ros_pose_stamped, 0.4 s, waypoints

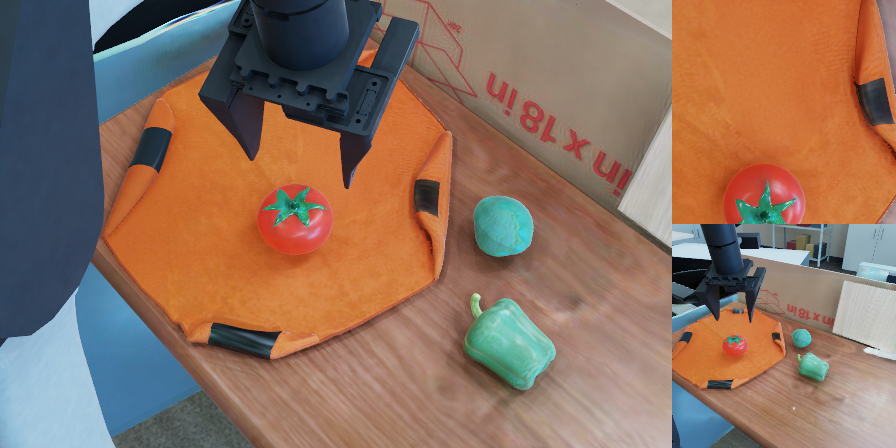R 283 129 116, 20 6 -98, 43 -90 3, 74. Camera 30 -189 588, 40 44 -81, 74 -67 0
pose: {position: {x: 0.2834, y: 0.1287, z: 0.1159}, orientation: {x: -0.970, y: -0.221, z: -0.104, w: 0.008}}
gripper: {position: 0.0736}

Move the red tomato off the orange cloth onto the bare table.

pose: {position: {x: 0.2745, y: 0.1368, z: 0.0999}, orientation: {x: -0.967, y: -0.246, z: -0.057, w: 0.011}}
